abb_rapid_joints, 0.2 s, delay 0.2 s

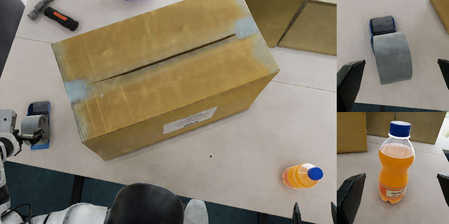R joints 32 -31 -57 6 44 -3 73, 148 -375 124, 97 24 -9, 25 -96 9, 82. L joints 32 72 68 -9 -51 79 -35, 177 403 119, 59 5 -81, 15 -99 5, 82. Camera 78 -15 919, 28 6 -96, 22 -98 0
T_ROB_R: MoveAbsJ [32.1,-31.0,-57.3,5.8,44.1,-3.3,72.6], vmax, fine, tool0;
T_ROB_R: g_MoveTo 81.8;
T_ROB_L: MoveAbsJ [32.4,71.8,67.9,-9.5,-51.2,79.0,-34.7], vmax, fine, tool0;
T_ROB_L: g_MoveTo 81.8;

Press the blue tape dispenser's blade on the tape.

T_ROB_R: MoveAbsJ [31.6,-26.3,-53.3,9.2,39.2,-6.0,71.0], vmax, fine, tool0;
T_ROB_L: MoveAbsJ [28.1,77.9,63.8,-2.0,-61.4,84.0,-20.6], vmax, fine, tool0;
